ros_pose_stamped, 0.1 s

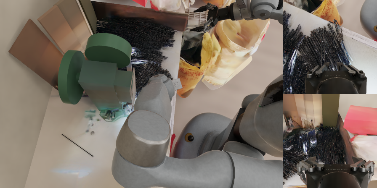R 423 -340 208, 80 21 -57, 26 -97 1, 102. L 429 4 76, 17 -30 -94, -71 62 -33, 22. Camera 312 339 1023, 16 -29 -94, -87 -48 0
right_pose: {position: {x: 0.4226, y: -0.3400, z: 0.2078}, orientation: {x: -0.878, y: -0.120, z: -0.461, w: 0.056}}
right_gripper: {position: 0.1018}
left_pose: {position: {x: 0.4292, y: 0.0041, z: 0.0758}, orientation: {x: -0.397, y: 0.901, z: -0.173, w: 0.019}}
left_gripper: {position: 0.0222}

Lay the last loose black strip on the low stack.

left_pose: {position: {x: 0.3893, y: 0.0624, z: 0.0808}, orientation: {x: -0.356, y: 0.922, z: -0.152, w: 0.005}}
left_gripper: {position: 0.0263}
